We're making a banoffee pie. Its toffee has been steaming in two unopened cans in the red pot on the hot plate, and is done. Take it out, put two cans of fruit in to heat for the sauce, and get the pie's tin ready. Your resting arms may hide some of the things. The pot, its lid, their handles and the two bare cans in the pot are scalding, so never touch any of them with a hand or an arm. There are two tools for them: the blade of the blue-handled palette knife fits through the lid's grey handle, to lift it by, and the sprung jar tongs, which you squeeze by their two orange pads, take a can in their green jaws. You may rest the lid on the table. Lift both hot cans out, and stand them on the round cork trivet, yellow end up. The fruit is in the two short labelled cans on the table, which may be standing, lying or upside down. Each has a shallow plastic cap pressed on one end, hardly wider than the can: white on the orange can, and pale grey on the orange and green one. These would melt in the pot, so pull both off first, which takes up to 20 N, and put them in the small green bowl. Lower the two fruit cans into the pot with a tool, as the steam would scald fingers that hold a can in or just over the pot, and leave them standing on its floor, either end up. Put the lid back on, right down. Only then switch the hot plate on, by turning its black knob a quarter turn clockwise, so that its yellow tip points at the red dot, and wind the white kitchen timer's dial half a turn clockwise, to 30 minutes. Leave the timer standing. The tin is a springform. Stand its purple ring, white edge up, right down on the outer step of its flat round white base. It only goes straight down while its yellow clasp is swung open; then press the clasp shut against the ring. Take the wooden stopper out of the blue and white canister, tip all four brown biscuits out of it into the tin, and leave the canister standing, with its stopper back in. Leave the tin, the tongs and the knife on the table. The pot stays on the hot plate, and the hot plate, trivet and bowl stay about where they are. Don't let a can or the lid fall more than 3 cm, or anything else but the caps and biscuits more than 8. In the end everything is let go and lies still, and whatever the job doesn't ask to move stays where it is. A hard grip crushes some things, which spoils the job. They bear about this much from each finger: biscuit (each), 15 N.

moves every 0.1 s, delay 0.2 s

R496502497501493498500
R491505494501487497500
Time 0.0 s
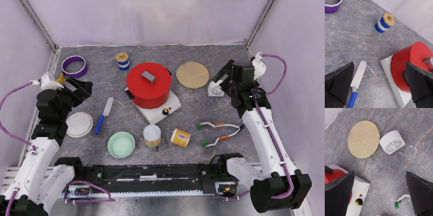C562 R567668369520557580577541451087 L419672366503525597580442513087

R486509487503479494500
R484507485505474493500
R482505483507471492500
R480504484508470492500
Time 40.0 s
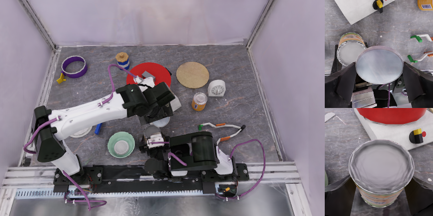C562 R490717330479509597598500522075 L498684338516588545594473520076

L498500496
R502499500 L499497497
R502499500 L499497497
R502499500 L499497497
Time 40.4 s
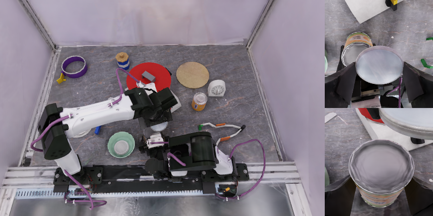C562 R490716330477509597597500523075 L496690337510590542596480521076

R502499500 L500497498
L501497498
L501497499
L501497499
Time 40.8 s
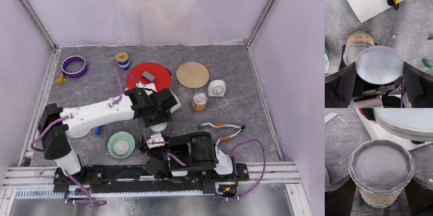C562 R490716330477509597597500523075 L496691337509591541596481521076

L501496500
L501497500
L501497500
L501497501
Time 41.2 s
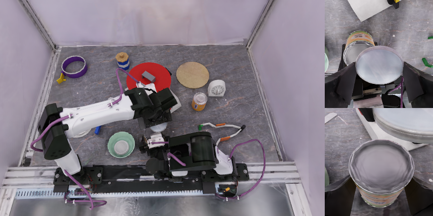C562 R490716330477509597597500523075 L496691336509591540596481521076

L501498501
hold
hold
hold
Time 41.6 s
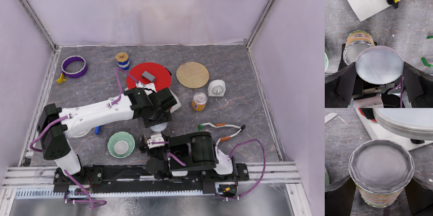C562 R490716330477509597597500523075 L496690336510591541596480521076

R501499500500500500514
R501499500500500500513
R501499500500500500512
hold
R498500500
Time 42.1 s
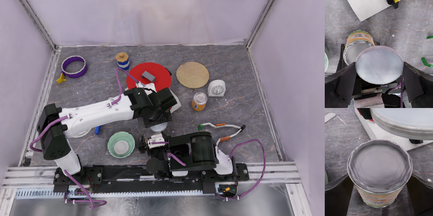C562 R491716330478509597598500522086 L496690336510591541596480521076

R498501500
R498501500
R498501500
R498501500
R498501500
R498501500
R498501500
R498501500
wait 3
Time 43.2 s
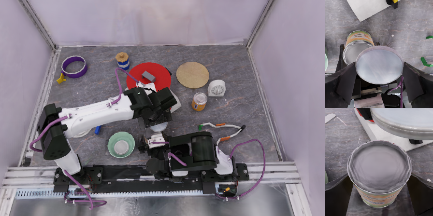C562 R491716330478509597597500522087 L496690336510591541596480521076

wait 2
R501498495500499500500 L489505497498495501490
R502495490500497499500 L478509494496489502490
R505491482500494499500 L458515489493482504490
R508487476500493498500 L440520484491477507490
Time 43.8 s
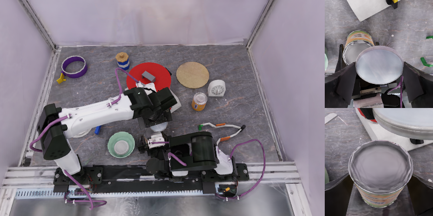C562 R490716330477509597597500523087 L496690336510591541595480522076

R511483470500491498500 L427523481489474509490
R513480467499490497500 L423522479489472509490
R517483476499495497500 L424525476490472509490
R520487487498500497500 L426528472490472509490
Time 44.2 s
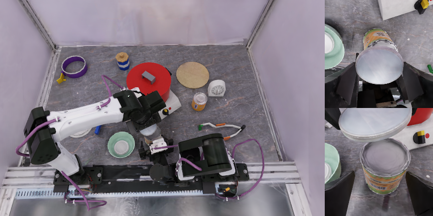C562 R491711322467509594594502533087 L482693333500593536590484541076

R523495499498505496500 L434535470491474509490
R525500504498507494500 L442542469492475509490
R523497505498508496500 L459548476493482507490
R520494506498509498500 L474551483495488505490
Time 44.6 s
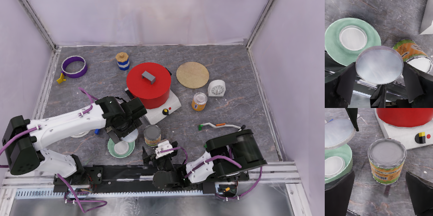C562 R493705316461512591592506539087 L463699326488595529577491563076

R520491507498510499500 L487546491497493503490
R522491508498510499500 L493541495498496502490
R525491509497511499500 L494533496497497503490
R527490510496511500500 L492528495497498504490
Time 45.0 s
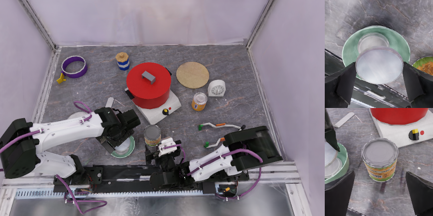C562 R496702316465517592593509534087 L455711321481595524570496571076

R529489510494512501500 L491520494496498504490
R531489510493512501500 L489516493496498504490
R536489510489514502500 L488513492496498505490
R540489510486516504500 L487513492496499505490
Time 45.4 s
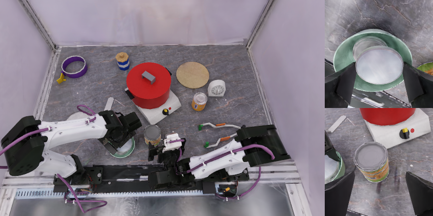C562 R501699318472522594596515525087 L456716321482595524570495571076

R544490511484518505500 L486512491496499506490
R545491510483519506500 L486512491496499506490
R545495510482519506500 L487510492496499505490
R544497508481518506500 L492506495497499503490
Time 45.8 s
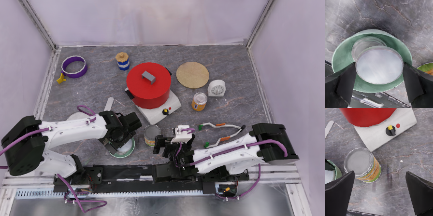C562 R508695321483534592596526508087 L456717321481595524570496572076

R543500507481517506500 L496503497
R542502506480517506500 L498501499
R540506505480516505500
R540510504479515504500
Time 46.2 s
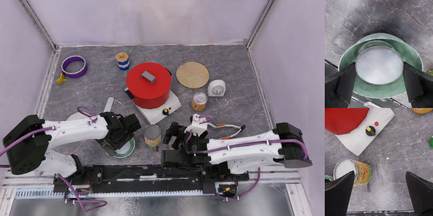C562 R520693324495550586592536484087 L454719320478595521569499572076

R540513502479513504500
R541517501478512503500
R542521499478510503500
R540523498477509503500
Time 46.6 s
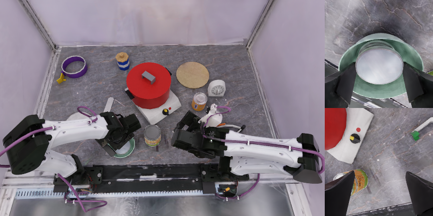C562 R530693328503566575581542460087 L454719320478595521569500573076

R537524498477508504500
R533522498478507505500
R530521499479505506500
R528521498480504507500
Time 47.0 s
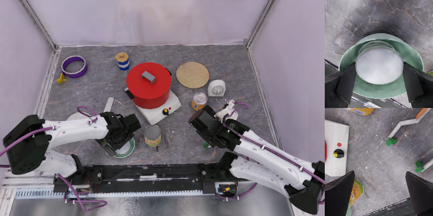C562 R544696331510579561567540438087 L454719320478595521569500573076

R529520499481505508500
R529520500481505509500
R531521501480506510500
R533519502480507511500
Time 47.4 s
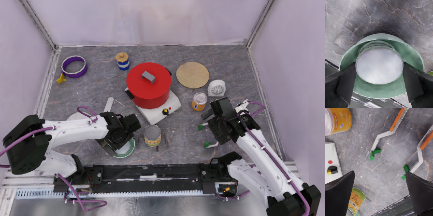C562 R557701333511590542551531420087 L454719319478595521569500573076

R535515504481508512500
R536509508483509512500
R539504510484509512500
R541503509484510511500
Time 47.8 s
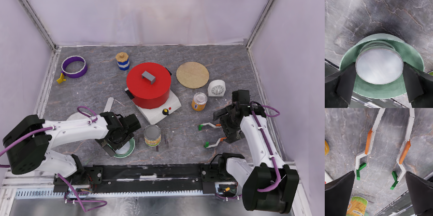C562 R568707333507598520535516408087 L453719319478595521569500573076

R537502507486509510500
R532502503487508508500
R517501498491504506500
R506499495494501504500
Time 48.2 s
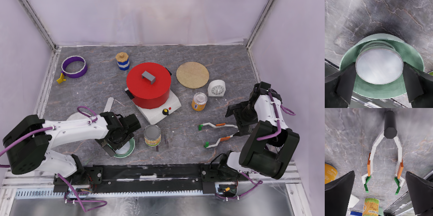C562 R582709338500600506519506402087 L453719319478595521569500573076

R498499493495499503500
R497498493496499503500
R498498494496499503500
R498498495497499503500
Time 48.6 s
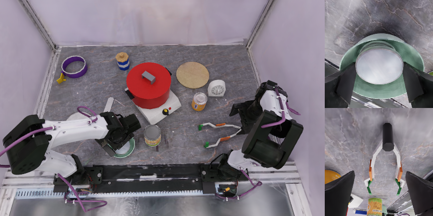C562 R585709339498600502516503401087 L453719319478595521569500573076

R499499496497499502500
R499500497
R499501498
hold
